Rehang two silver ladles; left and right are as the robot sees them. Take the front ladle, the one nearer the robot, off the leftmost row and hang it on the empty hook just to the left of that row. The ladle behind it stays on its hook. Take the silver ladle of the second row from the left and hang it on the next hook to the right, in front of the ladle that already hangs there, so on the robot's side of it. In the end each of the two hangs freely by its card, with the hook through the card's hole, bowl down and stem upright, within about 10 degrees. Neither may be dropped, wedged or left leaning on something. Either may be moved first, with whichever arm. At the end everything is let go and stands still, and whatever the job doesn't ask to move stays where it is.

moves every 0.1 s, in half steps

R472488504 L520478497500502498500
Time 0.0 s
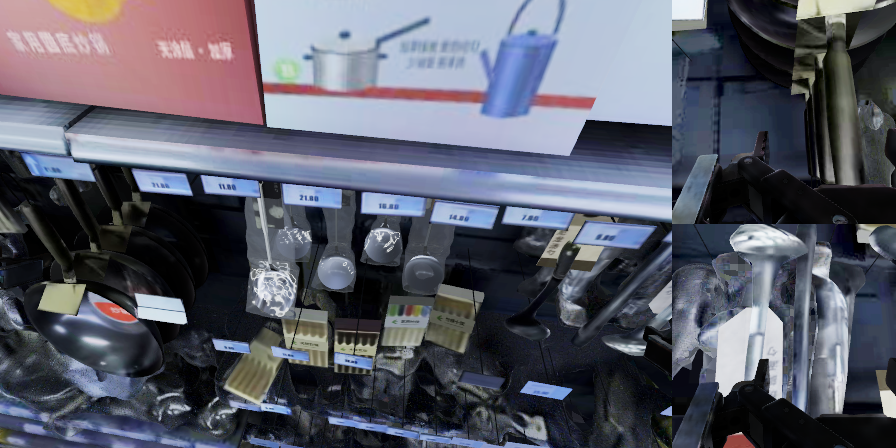C543 R620621329511553584401501513088e553596175 L369621367510555583401496515087e395592202

R447476508496500501500 L542458494498504498500
R419464512 L559436491497508496500
R429468509496500503500 L553438490499506496500
R420464506 L559430489501508494500
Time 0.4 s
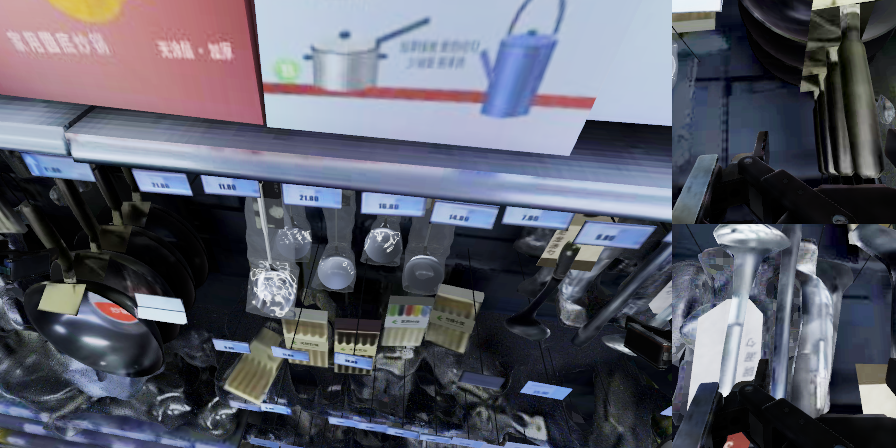C543 R613617331512556582401503513088e551595176 L374617367511557581401496516087e396593202

R413464503501498506500 L569428488503508491500
R402458505501498506500 L583422487503510491500
R417464502501498506500 L569434488503508491500
R413464503503498506500 L573436485503506493500
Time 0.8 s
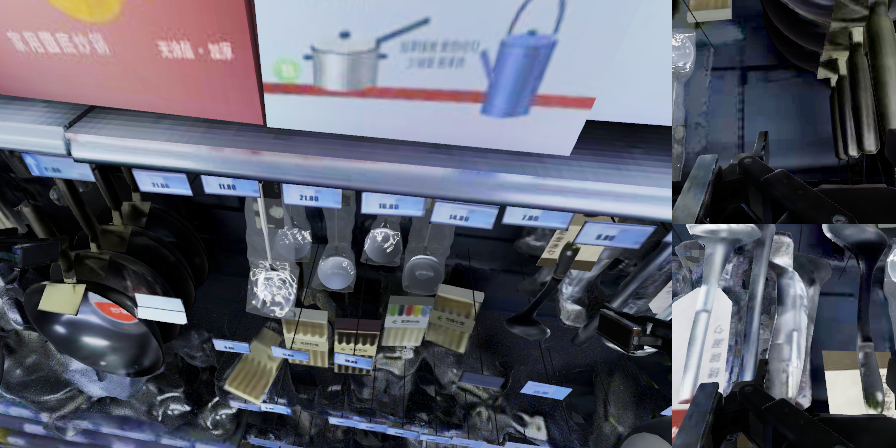C543 R603613333512558581401503513088e549597175 L383610366513557581402497518087e396595200

R410466504503498506500 L578440484503506493500
R398464507503496506500 L590436482503506493500
R415472503503498506500 L575448485503506493500
R415472503503498506500 L577450484507504493500
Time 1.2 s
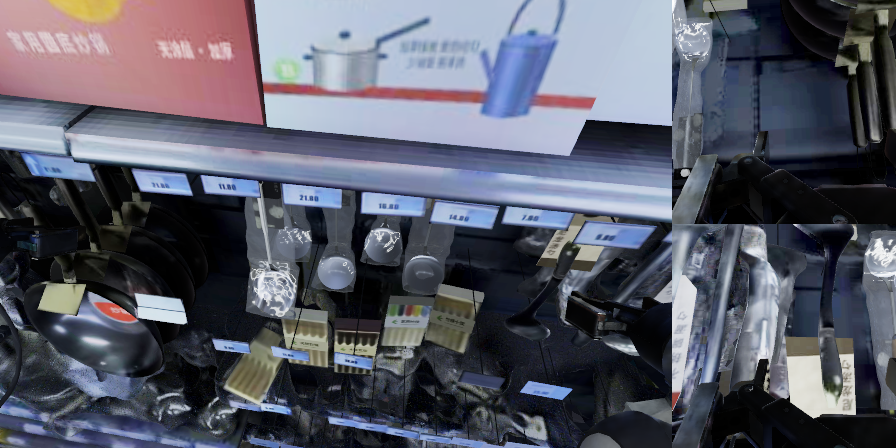C543 R591609336511558581401503512088e549598174 L393604366514557581402498519087e397596200

R411472501503498506500 L582452483513504492500
R401470503503496506500 L594450482517504491500
R421474500 L578460482515502494500
R419474500503498506500 L580466484519502493500
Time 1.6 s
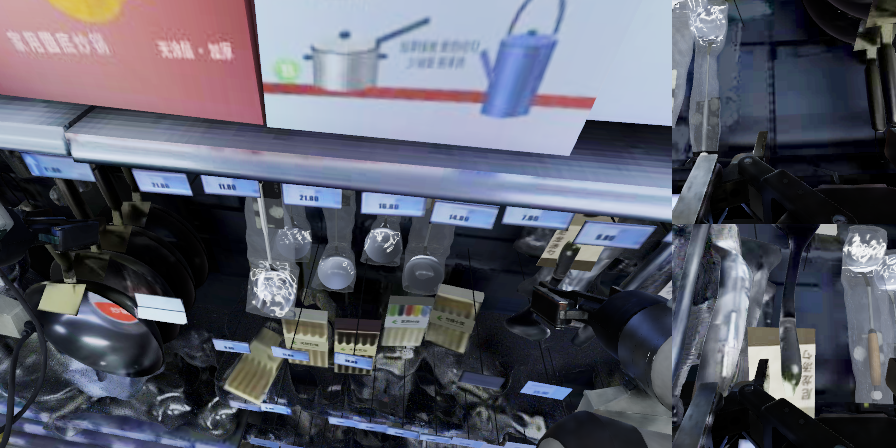C543 R580607338510558581401502510088e550599174 L403599365515553583402498519087e397598198

R415472501501498506500 L585470485525500490500
R402470505 L599470485529500490500
R423474501 L578478484523500490500
R422474504503498504500 L550486484517502493500
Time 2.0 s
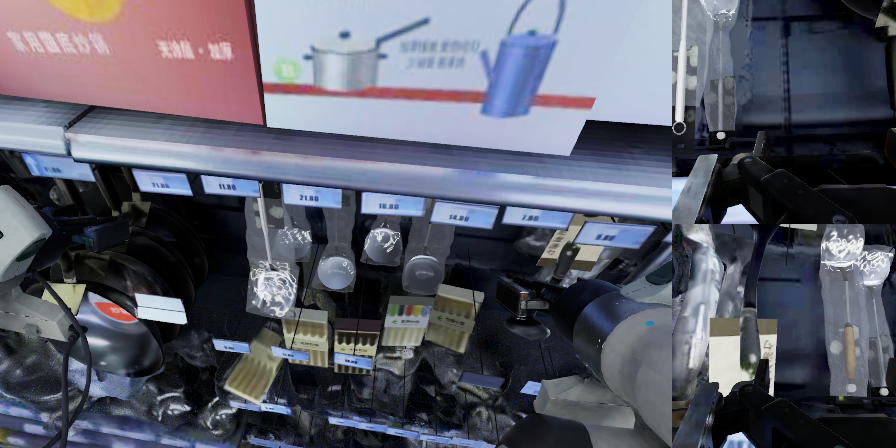C543 R569604339509557582400502510088e551599174 L414596365515545588402498517087e397601197

R418476506505498505500 L524488484511502494500
R406476510507498505500 L512486486509502495500
R425478509507498505500 L512486488507502495500
R423478514509498505500 L512488488505502495500
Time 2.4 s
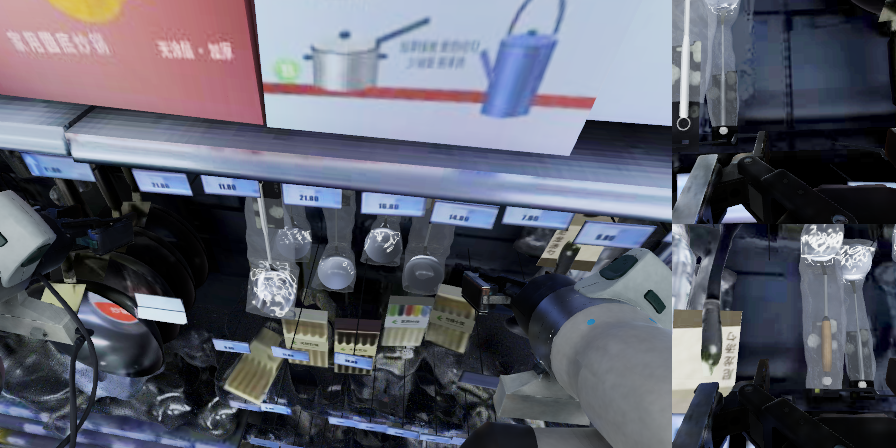C543 R557602340508555583400502509088e551599174 L415595365515543589402499517087e397603196

R420478516511496504500 L510492488505502495500
R406476522513496504500 L509496491
R424482520511496504500 L505498495
R420484520513496504500
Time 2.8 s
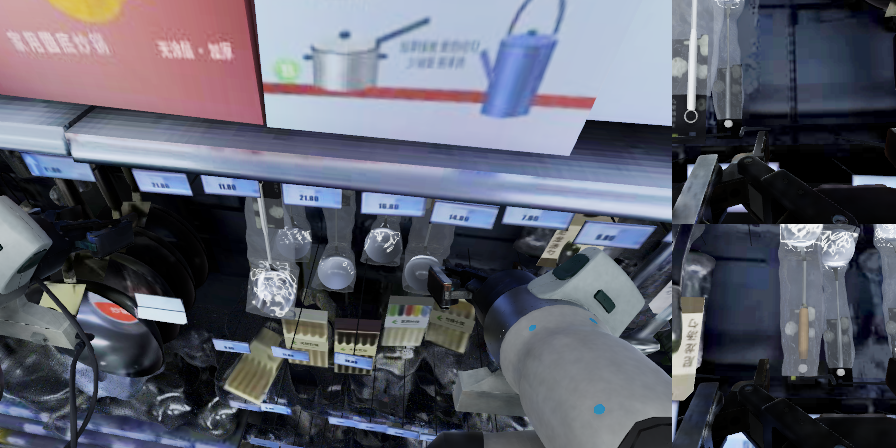C543 R547600342507550586400502507088e551598174 L417594363517540590402500518087e396606195

R416482523515496504500
R409482524515496504500
R424486520513496504500
R434488516511496504500
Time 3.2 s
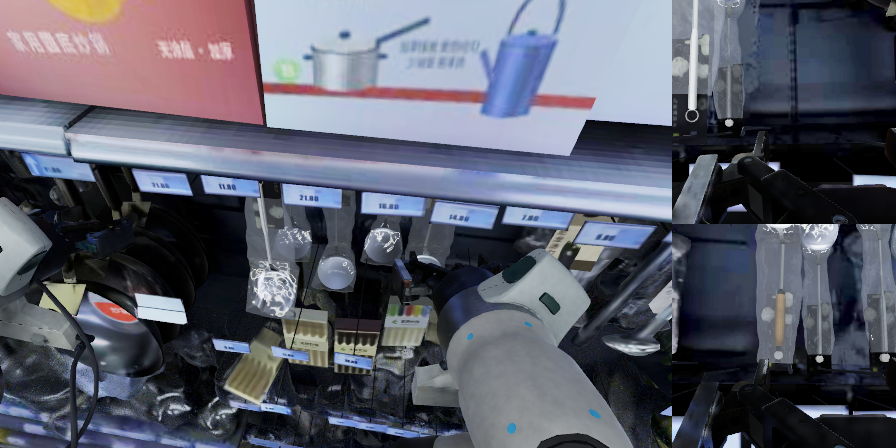C543 R536598345506544589400503505088e549595176 L417594363517540590402500518087e396606195

R442488515511496506500
R446488514511498506500
R451488513509498505500
R459490512507498505500
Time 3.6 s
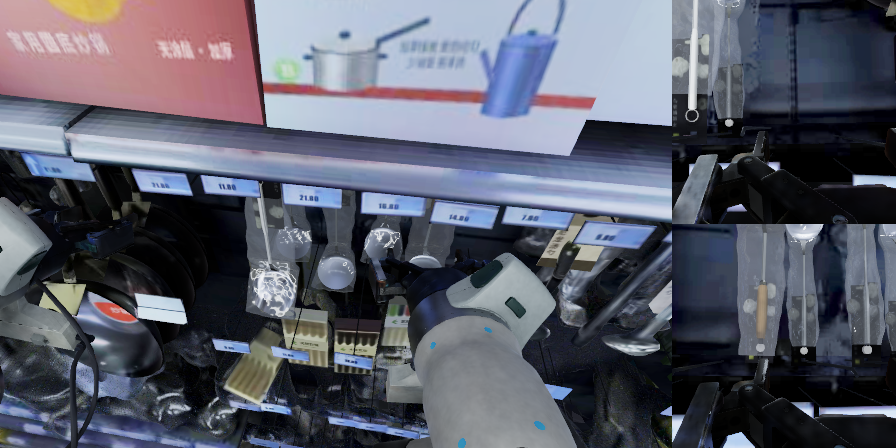C543 R528598347504540592400502503088e548594177 L417594363517540590402500518087e396606195

R469488511507500505500
R473488510507500505500
R475488510507500505500
R477488512507502503500
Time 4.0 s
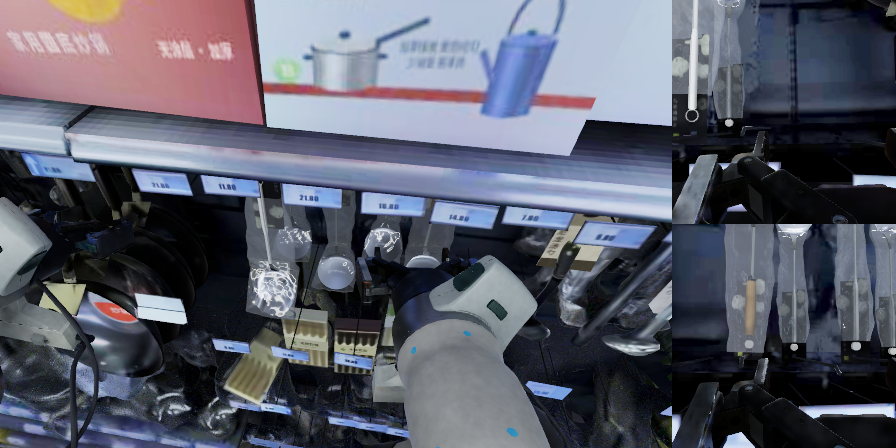C543 R524598347502538592400502502088e547593178 L417594363517540590402500518087e396606195

R479488511507502503500
R488488512505502503500
R496488511505504503500
R500486510503504506500
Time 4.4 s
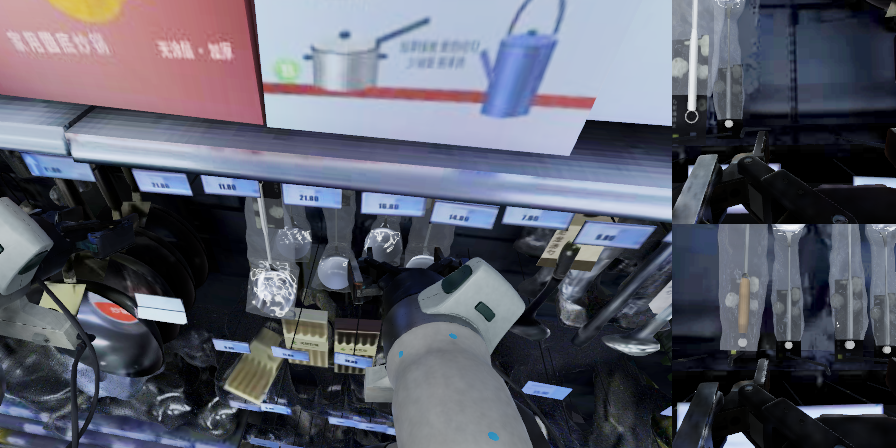C543 R522598347502537593400502501088e546592178 L417595363517540590402500518087e396606195

R501486508503504506500
R501486508503504504500
R501488508 L498496500
R501490508
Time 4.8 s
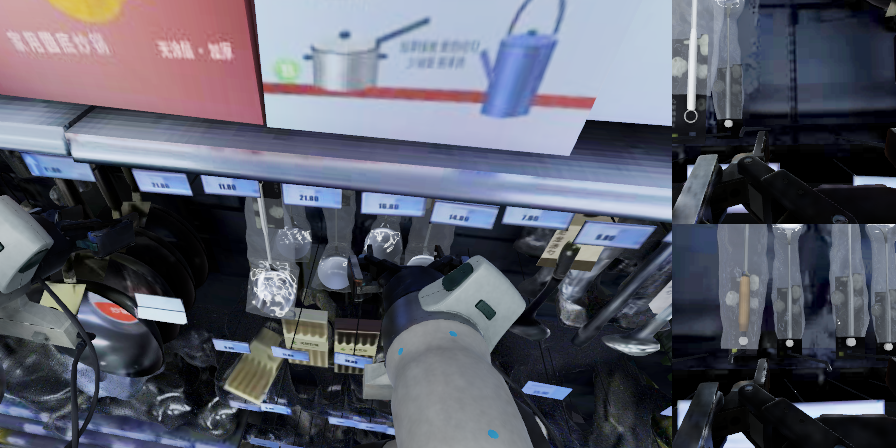C543 R522597348502536593400501502088e545592178 L417594363517540590402500518087e396605195

R501494506
R501496504
hold
hold
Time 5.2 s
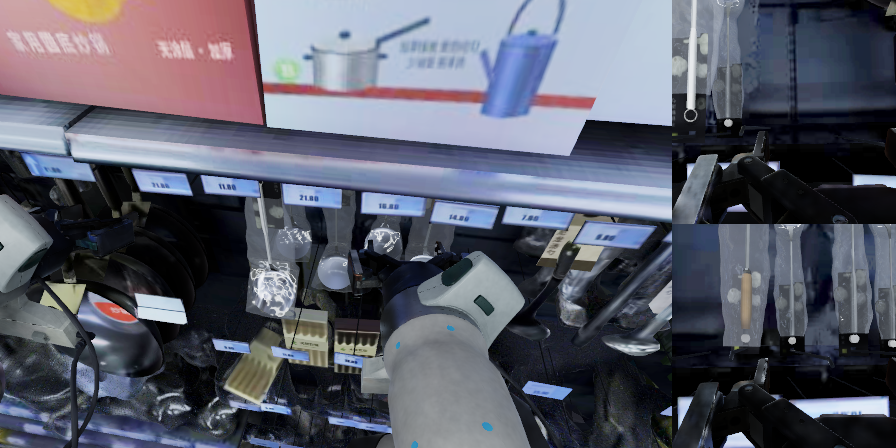C543 R522596349503536593400501503088e544592179 L417594363517540590402500518087e396605195

hold
hold
L530500496
L559498491
L566498492
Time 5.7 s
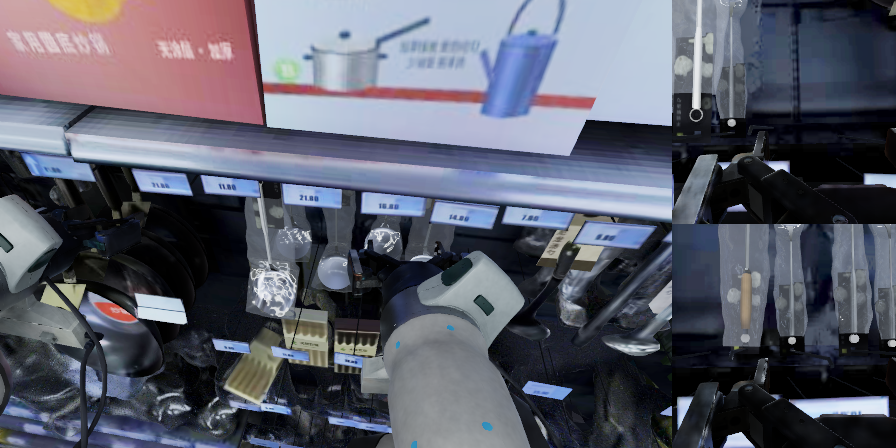C543 R522596349503536593400501503088e544591179 L421594363516540590402500518087e397605195

L577498490
L584498491
L572498493
L576496493
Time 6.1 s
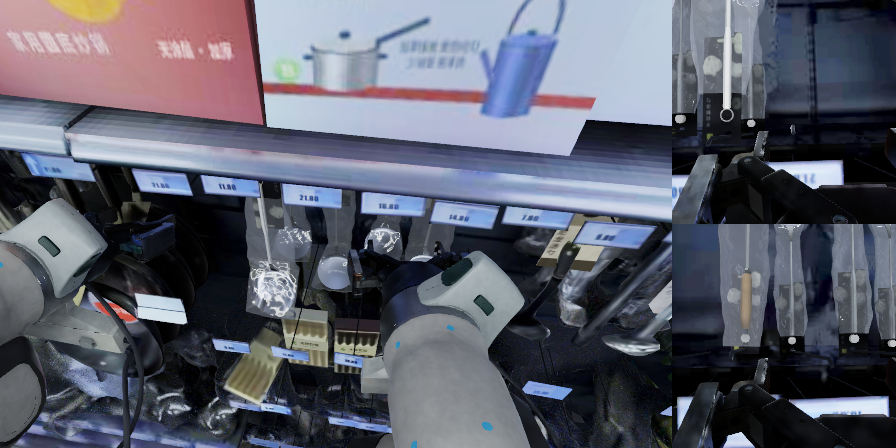C543 R522596349503536593400501503088e544591179 L432594361515541590402499517087e398604196

L572494495
L570494495
L550496496
L542496498
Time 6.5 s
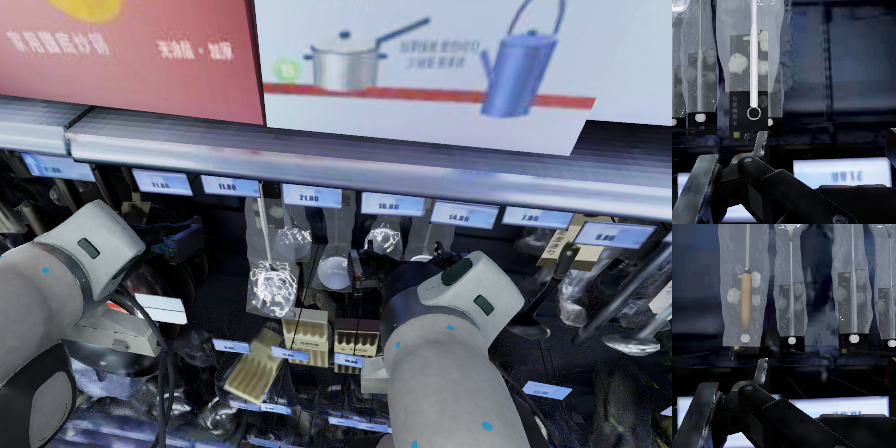C543 R522596349503536593400501503088e544591179 L441594360515541590402499517087e399602196

L536496499
L536496499
L532496497
L528498498
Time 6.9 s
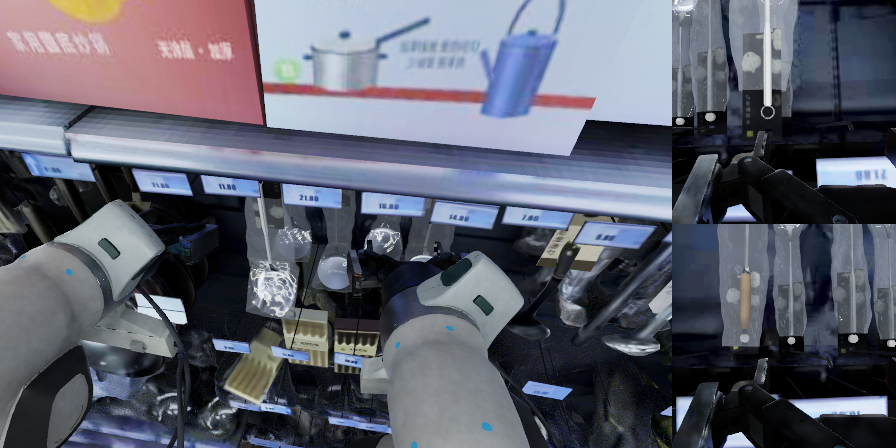C543 R522596349503536593400501503088e544591179 L446593360516541590402499517087e400601197

L524498498
L522498499
L522498499
L520496499
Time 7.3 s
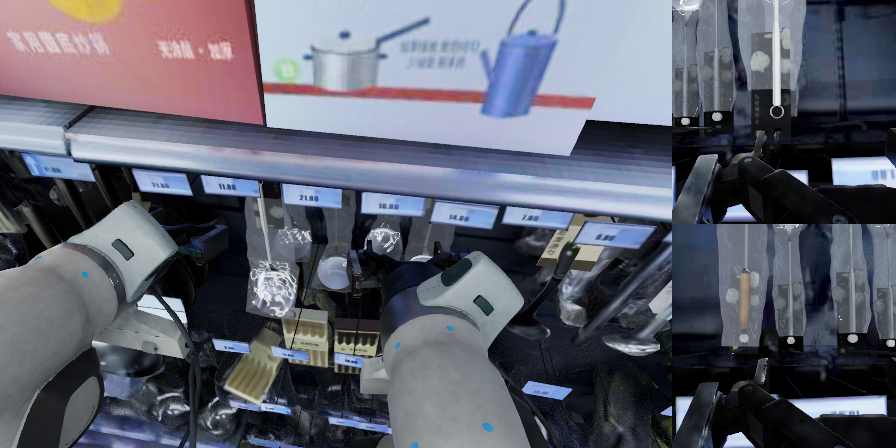C543 R522596349503536593400500503088e544591179 L449593360516541590402499518087e401600197

L514496500
L506498501
hold
hold
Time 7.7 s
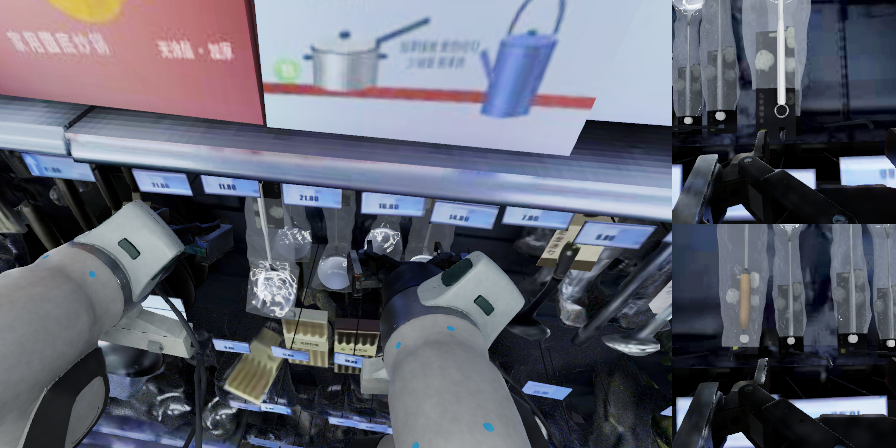C543 R522596349503536593400500503088e544591179 L451593360516541590402499518087e401599197

hold
hold
hold
hold
hold
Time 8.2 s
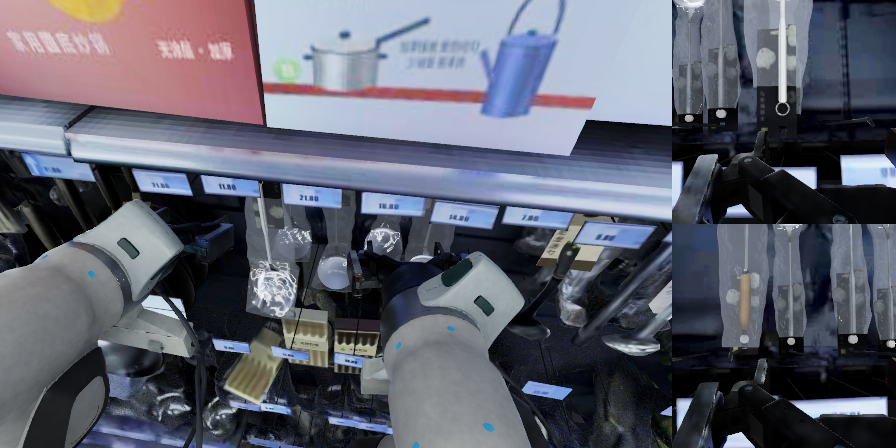C543 R522596349503536593400500503088e544591179 L451593360516541590402500518087e401599197

hold
hold
hold
hold
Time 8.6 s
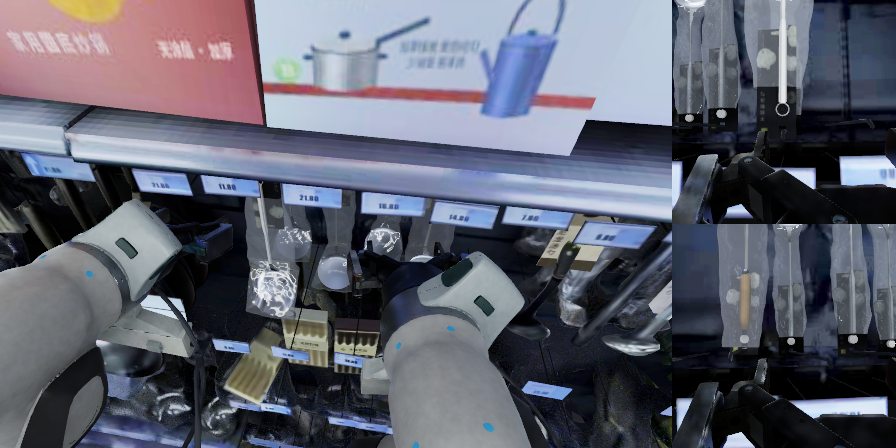C543 R522596349503536593400500503088e544591179 L451593360517541590402500518087e401599198

hold
hold
hold
hold
L516524498500502502466
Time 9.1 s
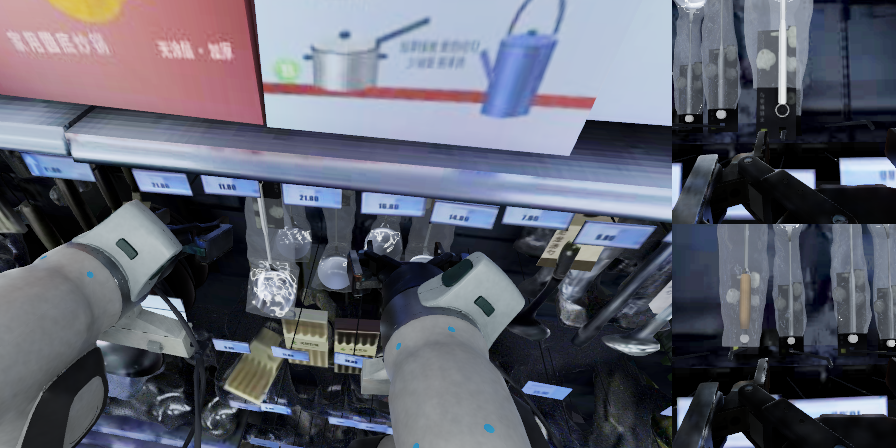C543 R522596349503536593400500503088e544592179 L451593360517541590402500518087e400599198

L532548499500502502466
L532548499500502502466
L539560506500500500460
L542568512500500498470
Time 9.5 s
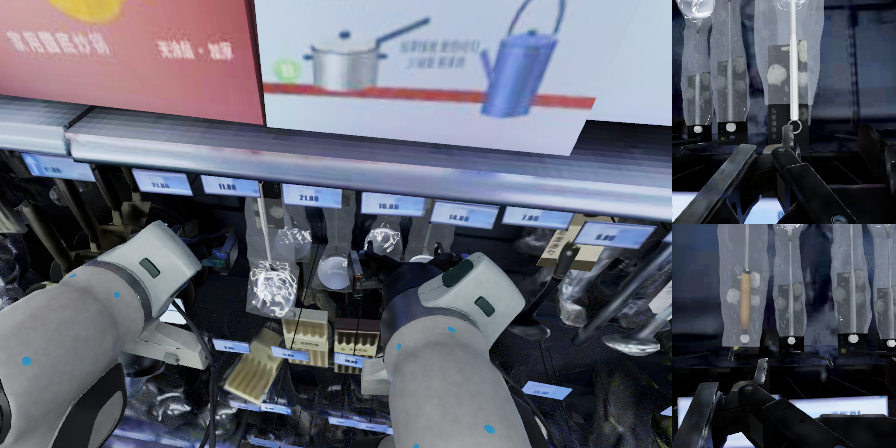C543 R522596348503536593400500503088e544592179 L455600360518540590402499520045e400598198

L534554513498500498473
L530562526498500498483
L526564541498500498494
L518550536498498498495
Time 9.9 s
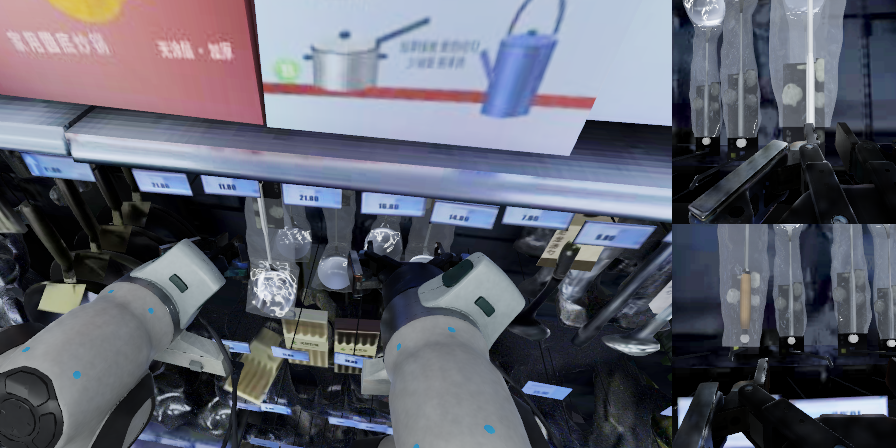C543 R522596348503536593400500503088e544592179 L460608362520540589402501522021e403591202

L513546557
L505538576499496504500
L508526594499496504500
L514518605
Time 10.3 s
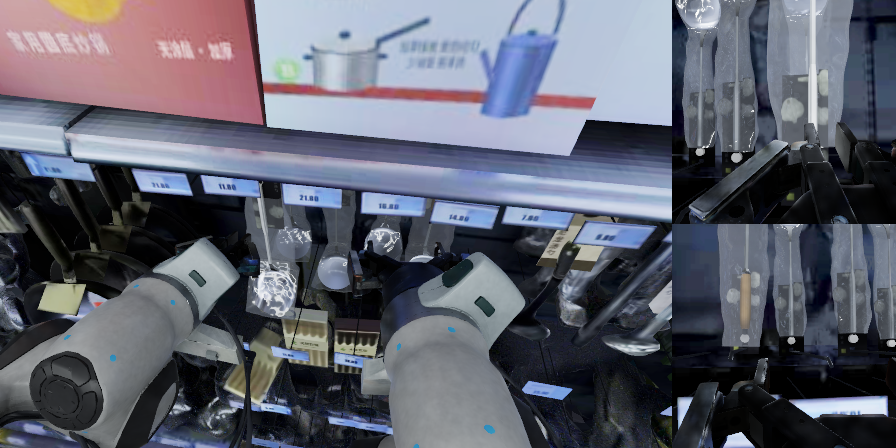C543 R522596348503536593400500503088e544592179 L461614370519539590402501521020e411580210

L518508590
L523502584
L521498574
L520494566
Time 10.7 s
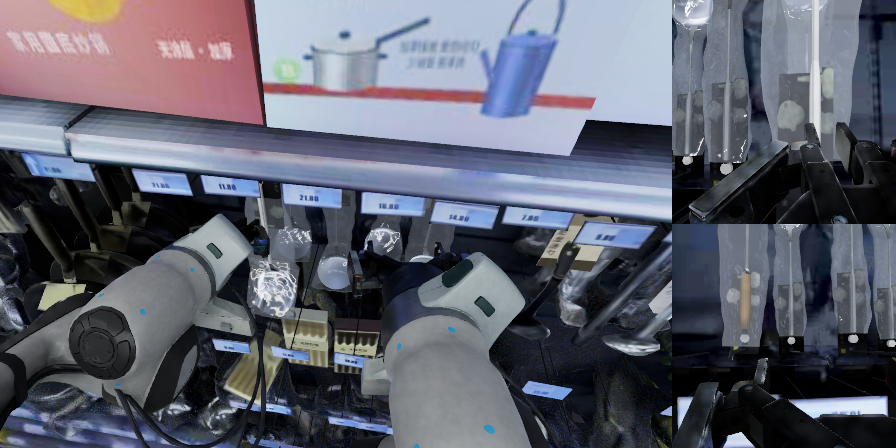C543 R522596348503536593400501503088e544592179 L463616380519541589402502520020e418569223

L517494558
L513494547
L512494541
L511494535
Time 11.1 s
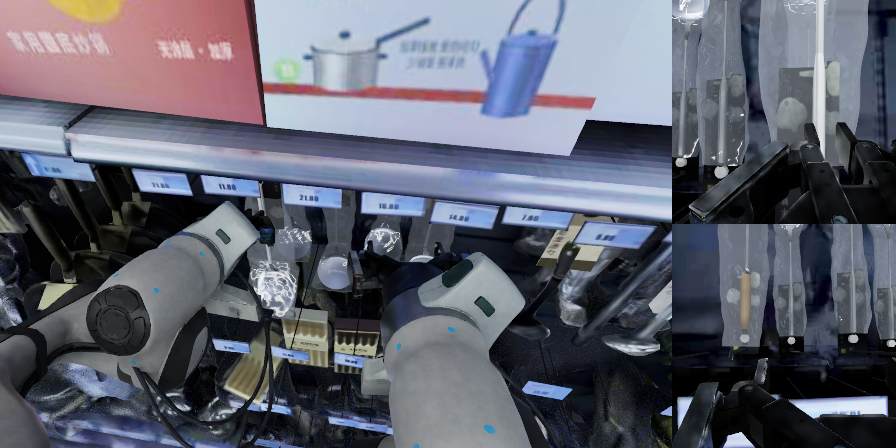C543 R522596348503536593400501503088e544592179 L464616386519541589402503519020e421565230

L511492533503500506500
L511492533503500506500
L509494533501500506500
L509494535
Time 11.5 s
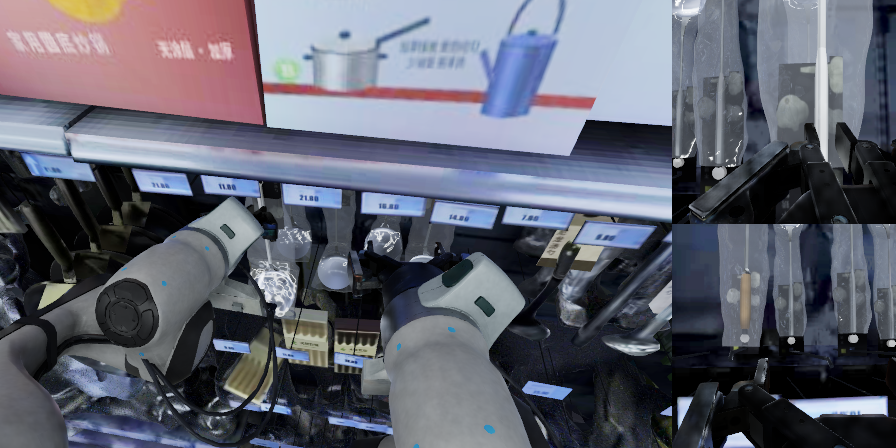C543 R522596348503536593400501503088e544592179 L465616388518541590402502519020e423564233

L508494529
L508494523
L507494519501502506500
L506494515503502506500
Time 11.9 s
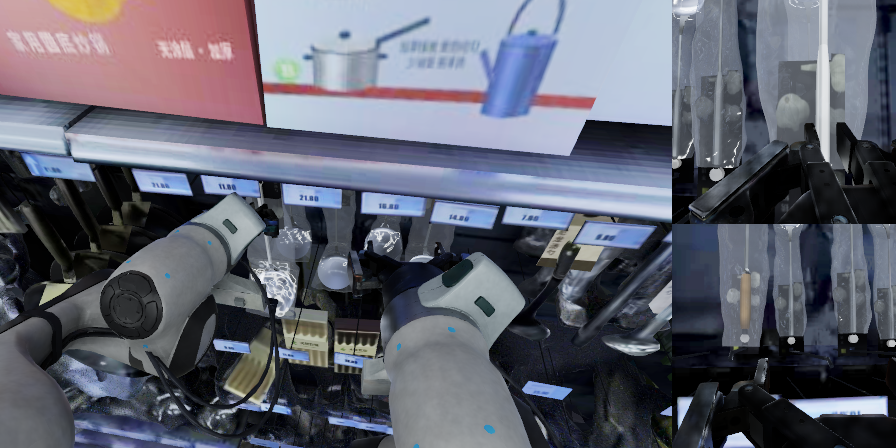C543 R522596348503536593400501503088e544592179 L465616390518541589402502519020e424563235

L506494515503502506500
L506494513501502506500
L504496514
L503498510
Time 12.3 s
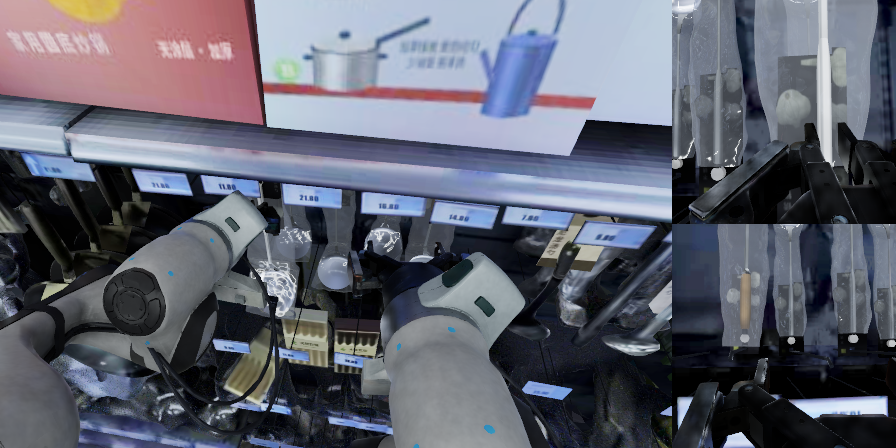C543 R522596348503536593400501503088e544592179 L465615391518540590402500520020e425563236

L503500506
hold
hold
hold
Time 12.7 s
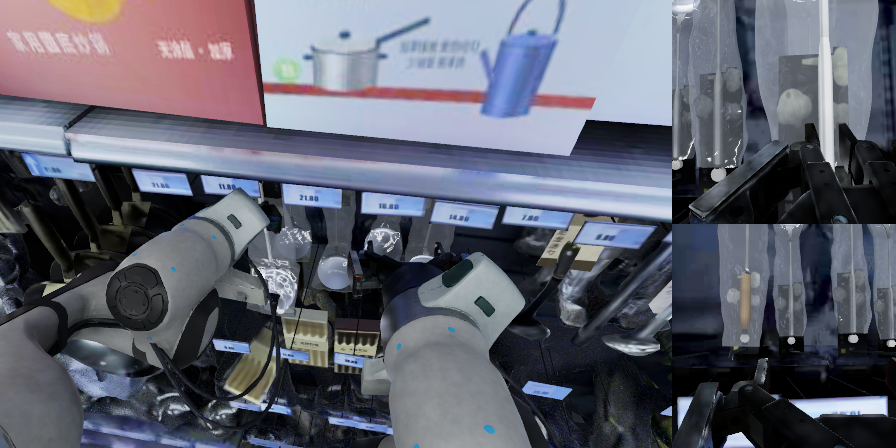C543 R522596348503536593400501503088e544592179 L466615392518541590402500520020e425562237

L499502496
L499502496
L499502496
hold
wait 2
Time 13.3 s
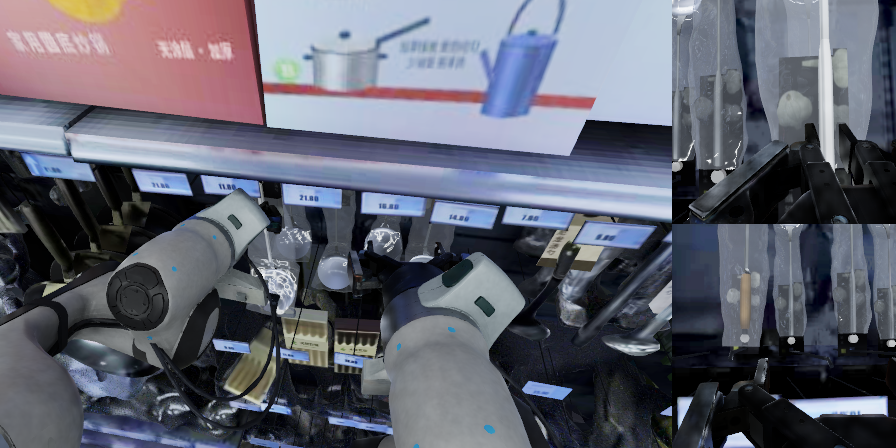C543 R522596348503536593400501503088e544592179 L466615392518541589402500520020e425562237

hold
hold
L499498496502500500479
L499498496502500500479
L499498496502500500479
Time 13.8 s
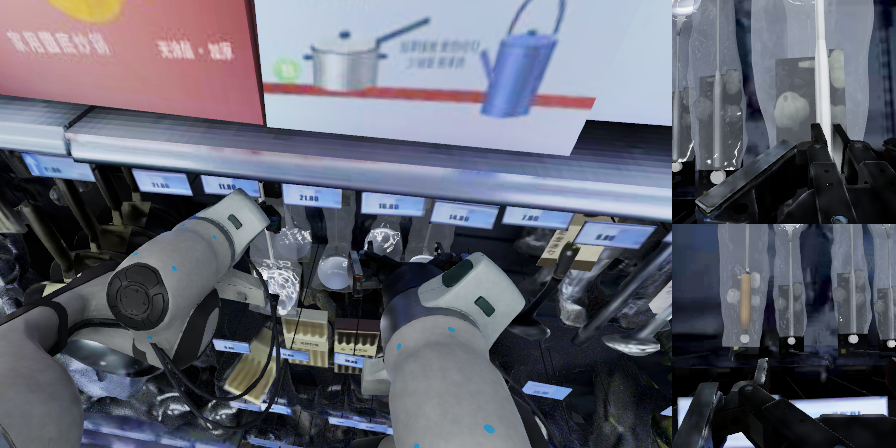C543 R522596348503536593400501503088e544592179 L466615392518541589402500520011e425562237

L499498496502500500488
L499498496502500500488
L499498496502500500488
L499498496
L499498496
L499498496
L499498496
L495490491
L489482483500500500490
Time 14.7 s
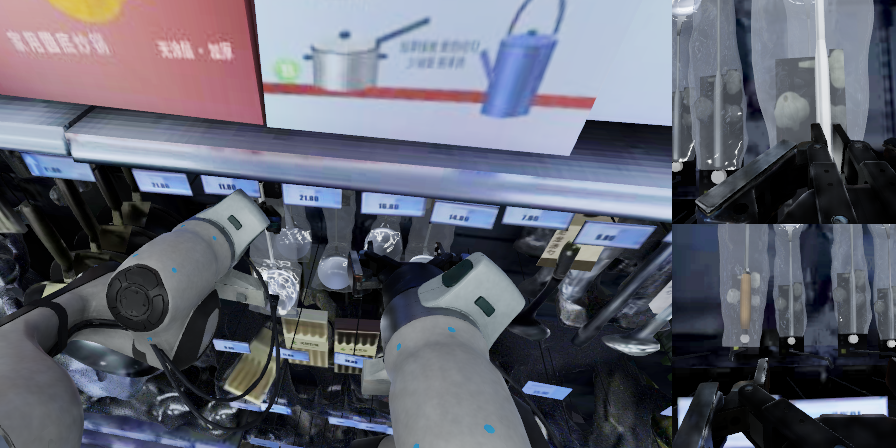C543 R522596348503536593400501503088e544592179 L466615392518541589402499520011e425563236

L486482458
L482484434496500501490
L479488414
L477490402
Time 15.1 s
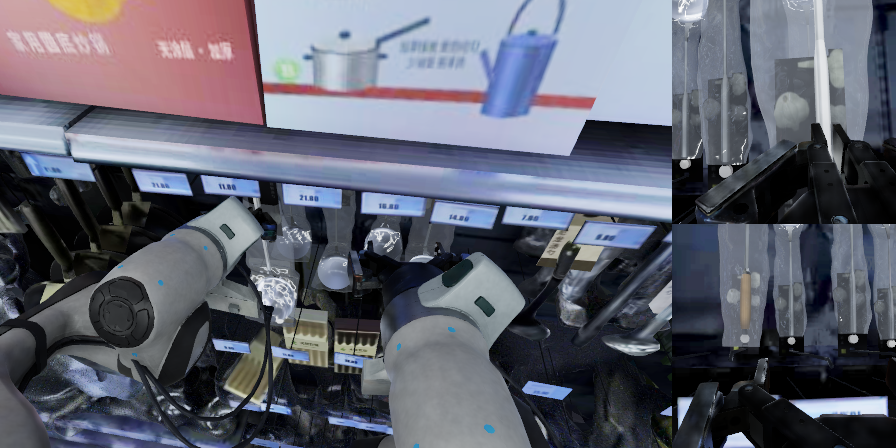C543 R522596348503536593400501503088e544592179 L464614384518542589402499521011e421567227

L479482412496498499490
L482478424
L482478434495498495490
L481482438495498495490
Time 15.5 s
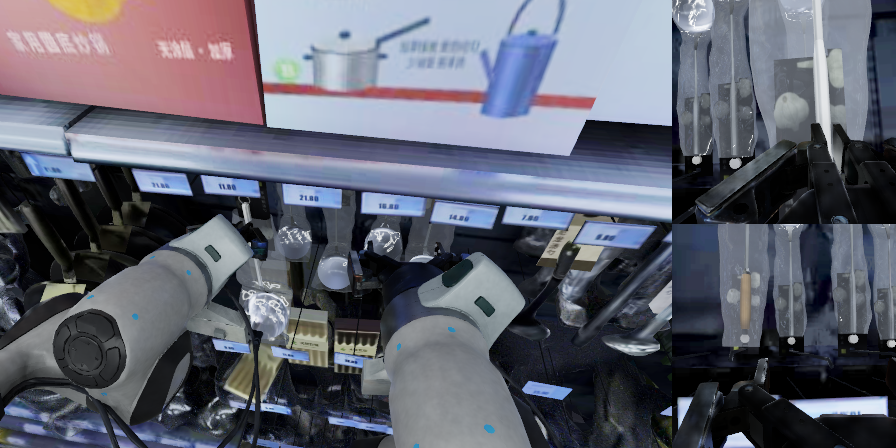C543 R522596348503536593400501503088e544592179 L463612374518543589402497521011e414577213

L468490452495498495490
L456496466497498494490
L437500483497498494490
L423504498497498494490
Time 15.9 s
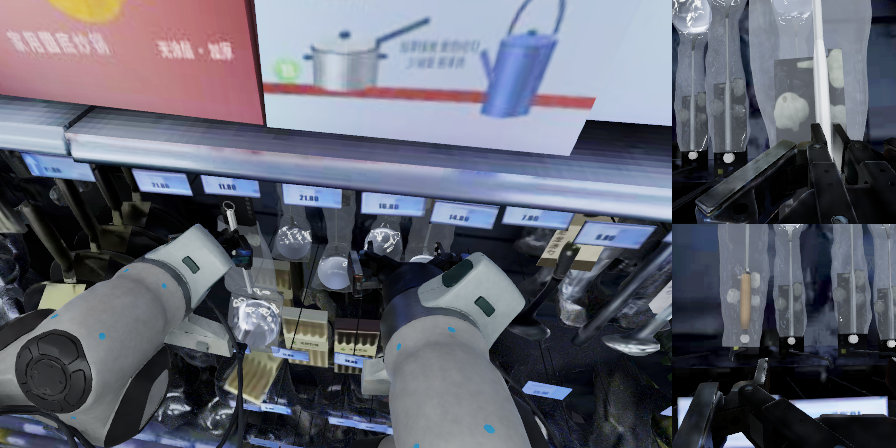C543 R522596348503536593400501503088e544592179 L456611369517542589402498519011e409583207

R471498506 L420508504
R441496511 L424508507
R427494515 L438508505
R412494521 L448508504
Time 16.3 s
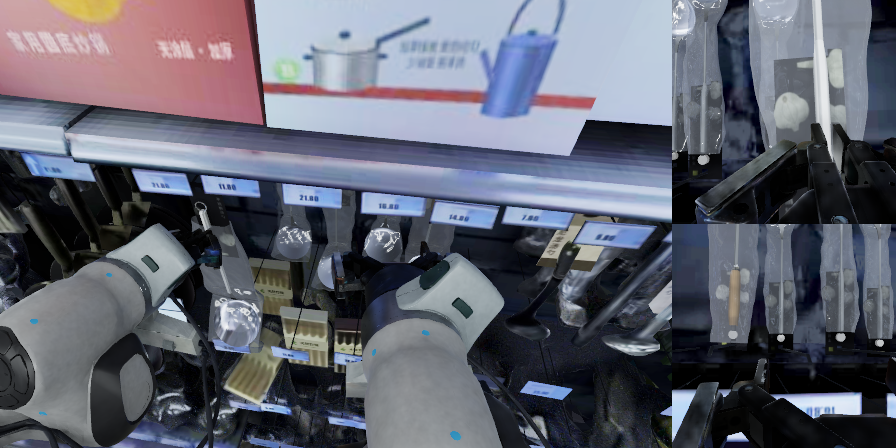C543 R516595348502535594400503501088e543592179 L446612370518543589402500520011e408585206

R413496529499502506500 L454508505
R420496534499504506500 L460508504
R443500535497504507500 L472504502
R451500534497504507500 L482504503
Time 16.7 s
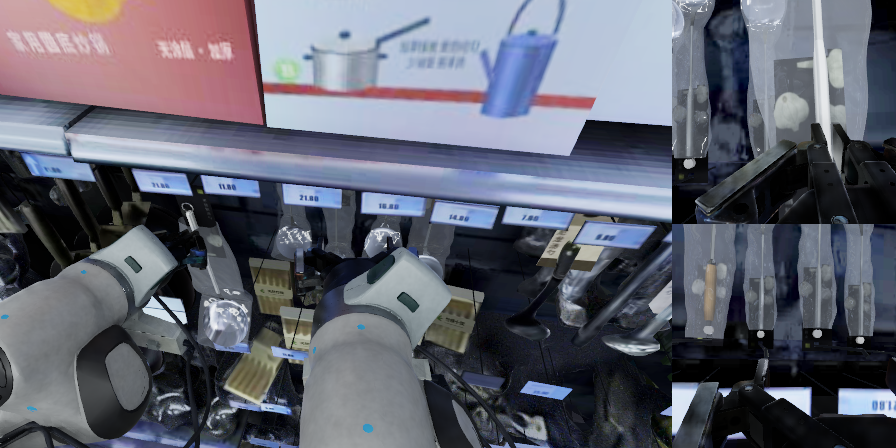C543 R505594349502534594400504501088e538590181 L441613371517543589402500519011e410585205

R456500529497504509500 L488502502
R458502527497504509500 L490500503
R459502524497504509500 L490502503
R465504523497504509500 L490500503
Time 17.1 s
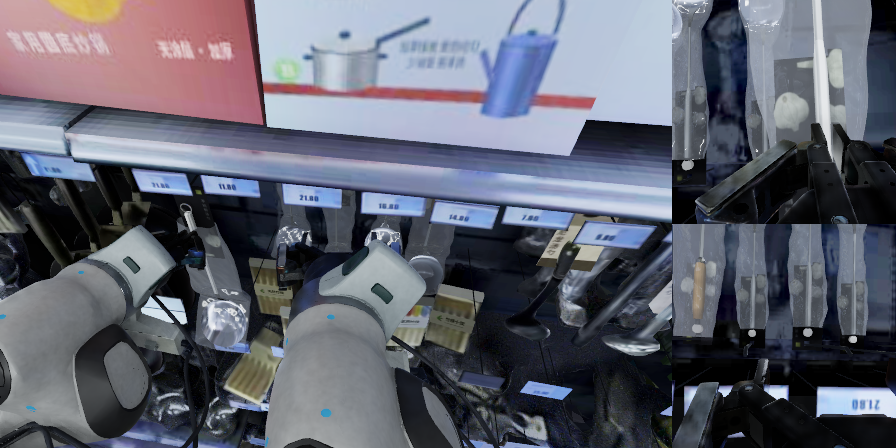C543 R500594351503535594400504501088e535589183 L440614371517543589402499519011e410585205

R469504523497502509500 L491500505e518500499
R471504523497502509500 L491500505e520500501
R471504521497502509500 L493500505
R471504521497502509500 L497496507
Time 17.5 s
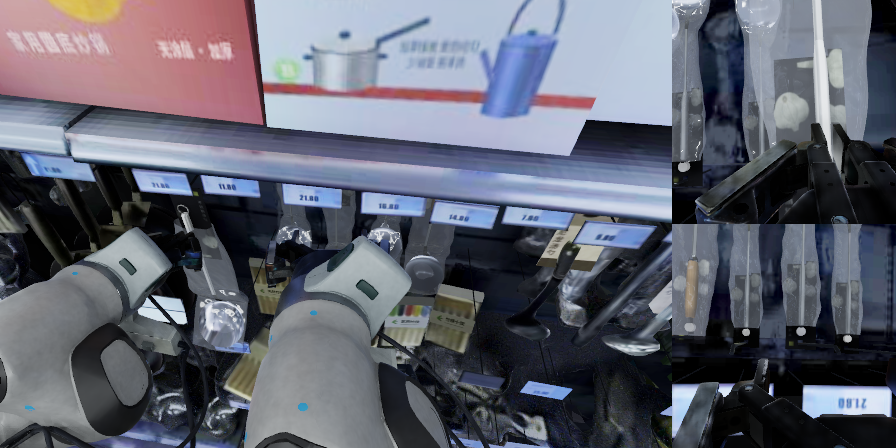C543 R497593351503535594400504501088e533588184 L438615371517543589402499519011e411585205

R477506520497504509500 L501494506
R483506521497504509500 L503494506
R487506520497504509500 L503494506
R491506518497502509500 L503492506
